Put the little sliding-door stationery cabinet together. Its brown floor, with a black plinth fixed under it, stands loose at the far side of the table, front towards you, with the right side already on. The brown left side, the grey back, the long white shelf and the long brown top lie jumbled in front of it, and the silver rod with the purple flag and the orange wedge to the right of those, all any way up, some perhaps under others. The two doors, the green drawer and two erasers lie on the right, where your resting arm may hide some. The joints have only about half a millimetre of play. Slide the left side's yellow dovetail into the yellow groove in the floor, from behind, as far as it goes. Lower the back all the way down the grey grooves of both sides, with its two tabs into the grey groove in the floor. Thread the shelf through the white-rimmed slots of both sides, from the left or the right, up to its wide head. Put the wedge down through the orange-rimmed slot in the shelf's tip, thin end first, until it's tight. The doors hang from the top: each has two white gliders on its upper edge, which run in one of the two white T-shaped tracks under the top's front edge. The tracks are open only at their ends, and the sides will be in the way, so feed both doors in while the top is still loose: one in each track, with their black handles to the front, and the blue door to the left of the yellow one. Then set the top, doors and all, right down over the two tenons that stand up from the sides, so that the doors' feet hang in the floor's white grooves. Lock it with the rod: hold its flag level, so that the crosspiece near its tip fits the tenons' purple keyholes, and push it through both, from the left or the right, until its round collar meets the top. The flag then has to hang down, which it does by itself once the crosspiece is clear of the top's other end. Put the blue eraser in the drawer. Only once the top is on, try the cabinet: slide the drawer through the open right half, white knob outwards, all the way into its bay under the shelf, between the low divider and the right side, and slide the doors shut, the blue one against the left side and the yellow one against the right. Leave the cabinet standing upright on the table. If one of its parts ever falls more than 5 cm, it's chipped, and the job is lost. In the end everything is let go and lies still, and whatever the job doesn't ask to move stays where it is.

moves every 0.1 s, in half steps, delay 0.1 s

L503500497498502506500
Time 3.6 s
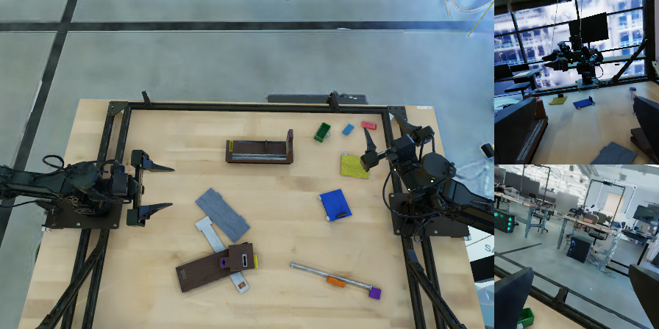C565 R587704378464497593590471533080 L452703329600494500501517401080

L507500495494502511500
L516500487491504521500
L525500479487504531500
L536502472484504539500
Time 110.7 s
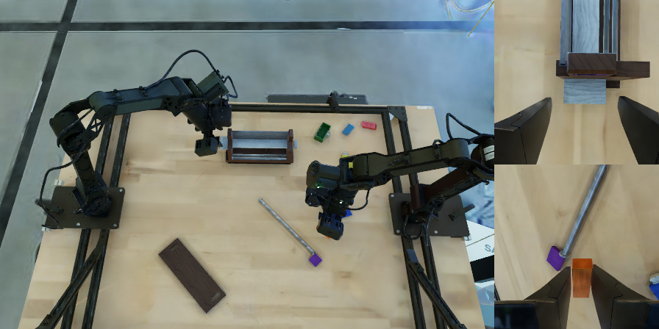C565 R548740315468584457527552581015 L477734381536593499499499400054

R469456630515508577490
R486450634526510576490
R501452631539510569490
R507454627546512564490
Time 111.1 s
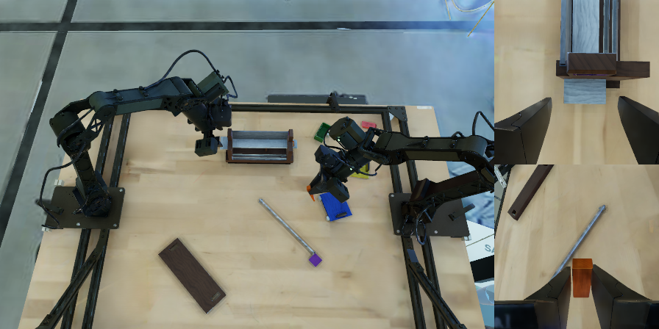C565 R542732341427560468504551586015 L477734381536593499499499400054

R497464624549512553490
R488470622551512545490
R481484611547510534490
R480494603544510528490
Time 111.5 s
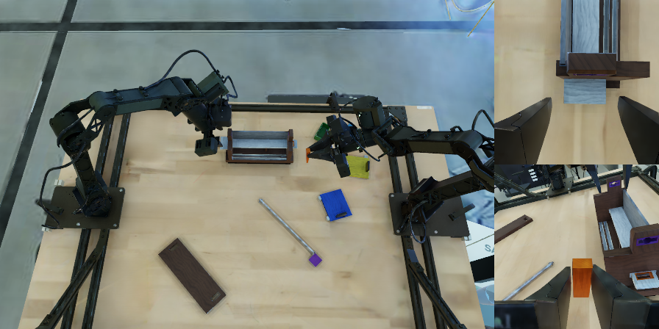C565 R540725366407536491499520598015 L477734381536593499499499400054

R483508574532508521490
R485518550524506515490
R489522522511502506490
R492520506
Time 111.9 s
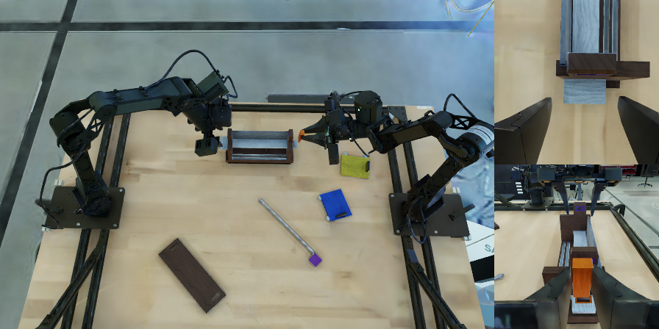C565 R537727379403524502502499600015 L477734381536593499499499400054

R497512500
R498504499
hold
hold
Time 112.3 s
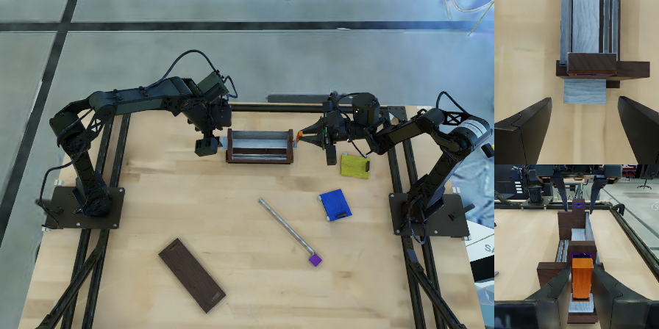C565 R536729380403524502502499600015 L477734381536593499499499400054

R500502500
R497504500
R494508501500500503490
R493510502
R492508501499500504490
R492510501
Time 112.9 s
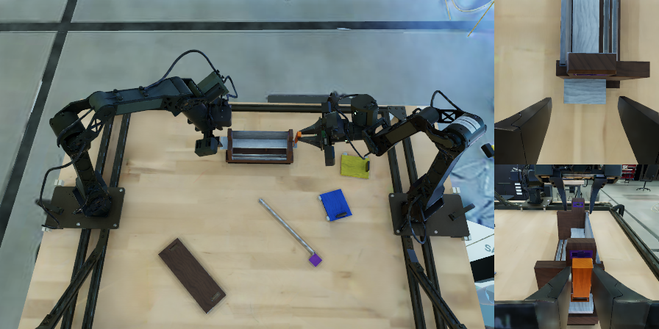C565 R535730380403523502502498600015 L477734381536593499499499400054

R494508501499500504490
R496506499
hold
hold
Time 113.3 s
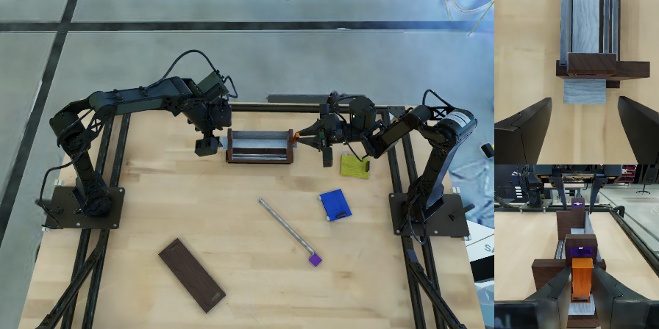C565 R534732380402521502502499600015 L477734381536593499499499400054

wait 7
R499502502
R497506500
R497510500
R497510500
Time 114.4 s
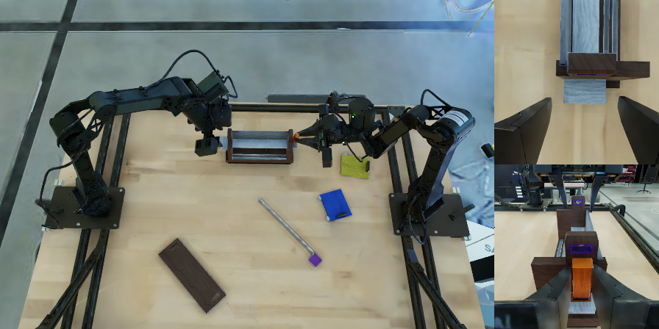C565 R533733380402521502502499600015 L477734381536593499499499400054

R499512502500500497490
R497508500
R500506500
hold
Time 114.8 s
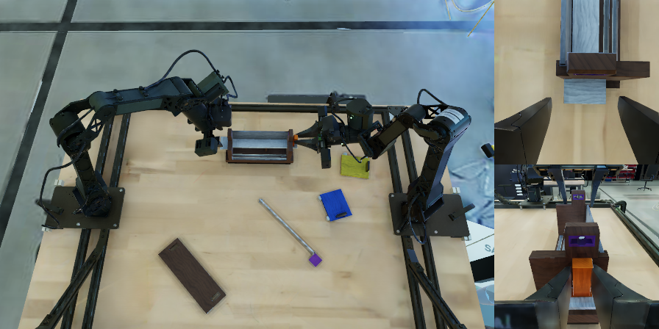C565 R533735380402522502502500600015 L477734381536593499499499400054

hold
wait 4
R500502500
R499504502
R499512502
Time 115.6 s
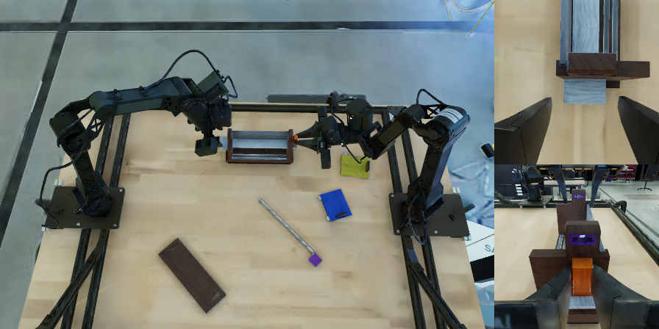C565 R533735380402522502502500600015 L477734381536593499499499400054

R499516502501502498490
R499516502
R500520500
R500516500
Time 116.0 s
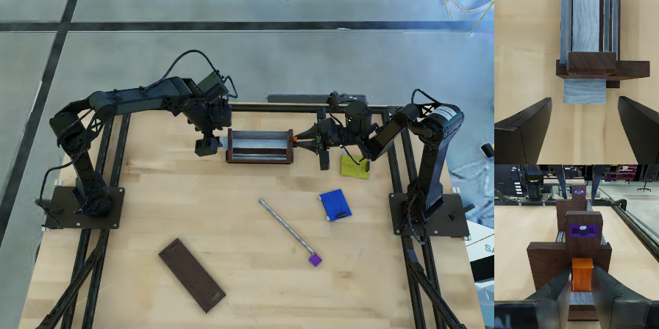C565 R533737380402522502502499600015 L477734381536593499499499400054

R500512500
R500510500
R502508501
R502506501
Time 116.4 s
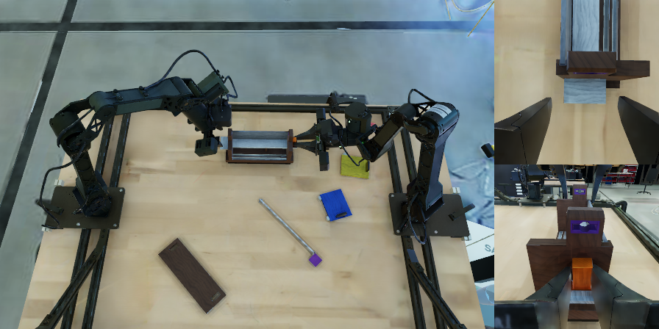C565 R532738380402521502501497600015 L477734381536593499499499400054

R500508500
R500508500
R502506501
R502506501
R501506498
R501506498
R503508500
R502506501
R501506498
R501506498
R502506501
R502506501
R501508498
R501506498
R501504498 L497494485500504500526
R500502500500500500490 L495492468500506497526
R500500500 L489486434501512493516
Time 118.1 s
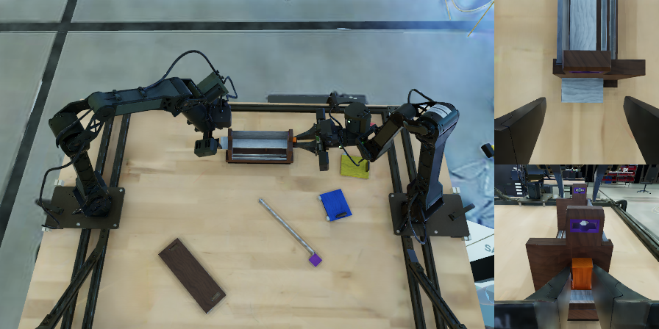C565 R532738380402521502501497600016 L477733379536593499498499400070

R498496499502500501490 L482482408500516490500
R497496500 L471484383499522489500
R498496499503500503490 L461486375500526487500
R499496502503500503514 L448494374499528486500
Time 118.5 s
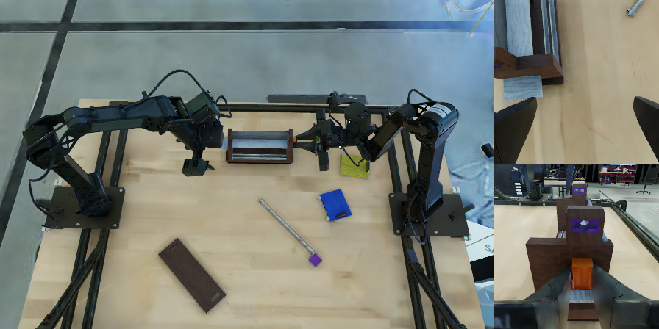C565 R532738380402521502502497600016 L473730360542590494485500401079

R499496502502500501513 L439502375499528486500
R499496502500500500510 L443518381496528486500
L450528384494530485500
R507494501 L470538385493532484500
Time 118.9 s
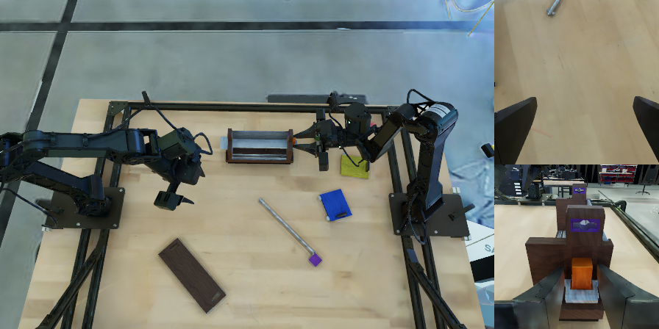C565 R532738380402521502502497600027 L462731335549586483466501406079

R514492501 L485544379493536484500
R544492503 L489544375490538484500
R570490503500498497500 L487544371487538484500
R571490489496498492494 L476538382487534487500
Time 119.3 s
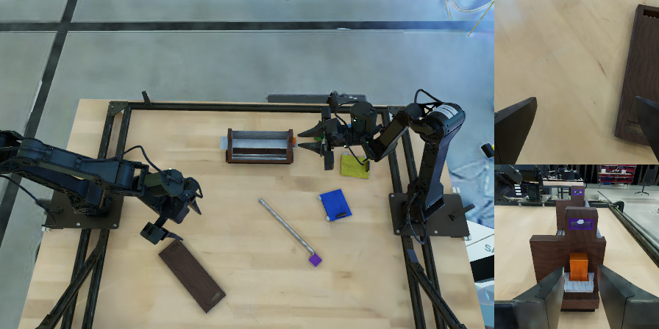C565 R538737380402521503502497600027 L458739311552578466443501418079

R558490473493496489494 L467532395488530490500
R519500446488494477500 L469524431489522494500
R486510426483492468500 L477514455493516496500
R475520402484490456500 L490506481497506497500
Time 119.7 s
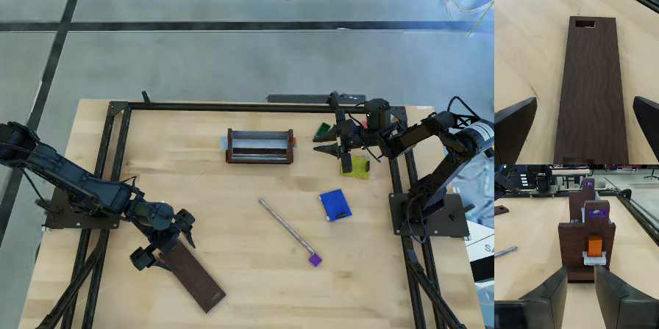C565 R546736373405532497498503600022 L453745293549572450429499429079

R482520392488488451500 L496502492
R506520383498484446500
R527518382503484446500
R557516389510480446500
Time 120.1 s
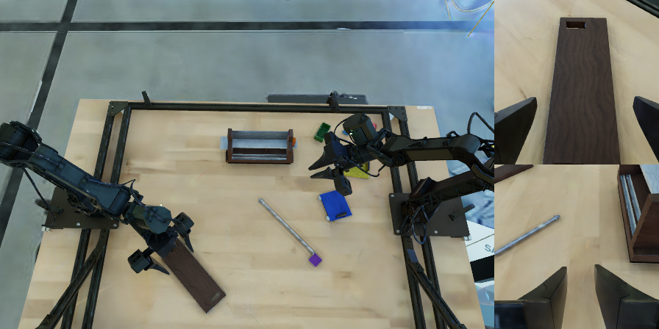C565 R545740351423562487491510599022 L452746291549571449428500431079

R579514397516478446500
R596508418522478451500
R603504434526476456500
R580500462520482470500
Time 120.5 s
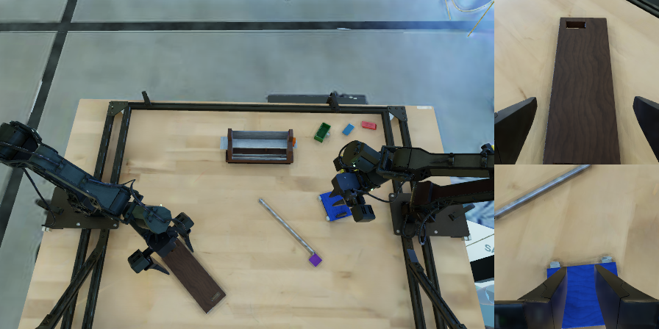C565 R562742332453587486477503597022 L452746291549571449428500431079

R555498480514486480500
R524496493506494492500
R508498496
hold
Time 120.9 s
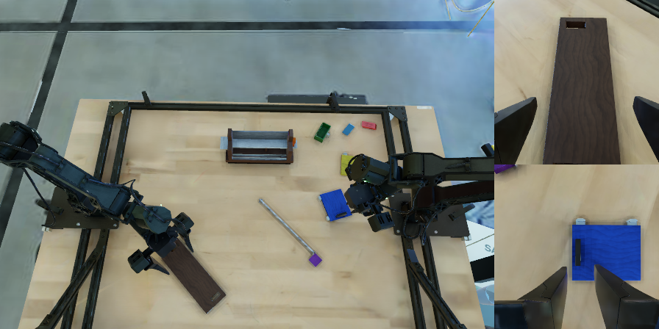C565 R572742329465593490470498595022 L452746291549571449428500431079

hold
hold
hold
L507506495
L510514490
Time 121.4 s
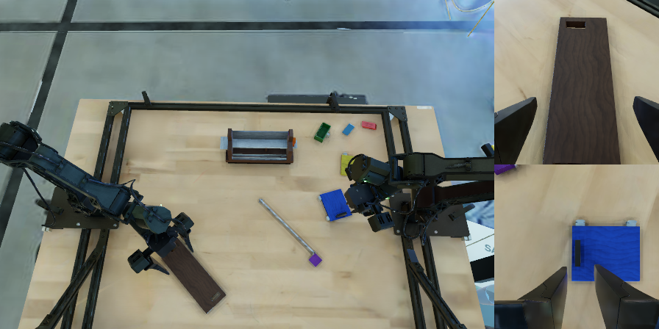C565 R572742329465593491469498595022 L452746291549571449428500431079

L522526479
L530536473500502500500
L529534474
L522530479
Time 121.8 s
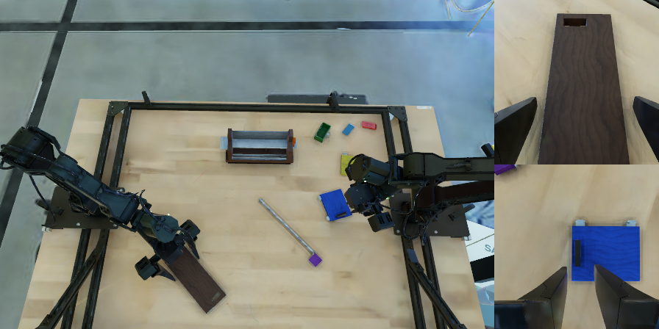C565 R572742329465593491470498595022 L456752287548571449427499431079

L513518485
L508512491
L505504497
L503500500
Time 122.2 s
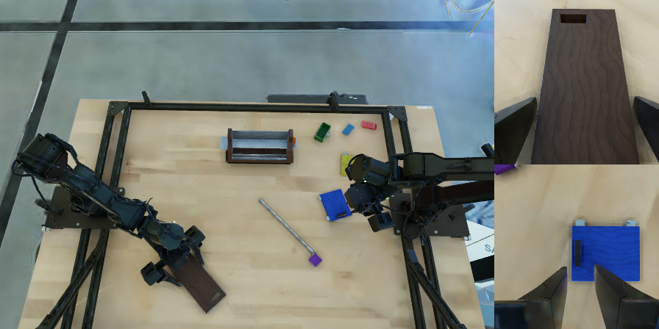C565 R572742329465593491470498595022 L459755285548571449427499432079

L502500501500500500477
L502500501500500500477
L500500500500500500486
L501498498500500500487
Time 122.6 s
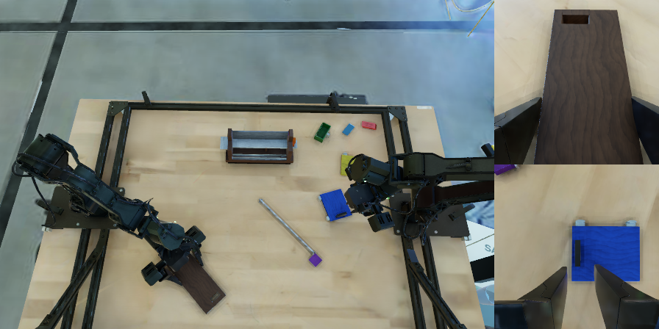C565 R572742329465593491470498595022 L459755285548571449427499431070

L500500500500500500487
L500500500500500500487
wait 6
R496510499
R491520498
